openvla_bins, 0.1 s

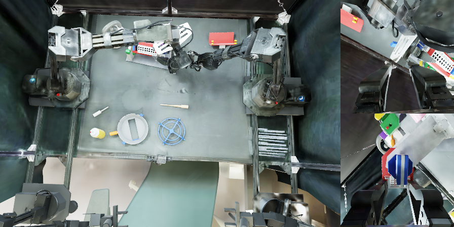R -70 -277 968, -96 -22 15, -9 81 58, 31. L 18 -303 885, 12 -19 97, -85 48 20, 29. Camera 1016, 0 -18 -98

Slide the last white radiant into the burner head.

128 128 128 128 128 128 0 125 131 124 123 135 128 115
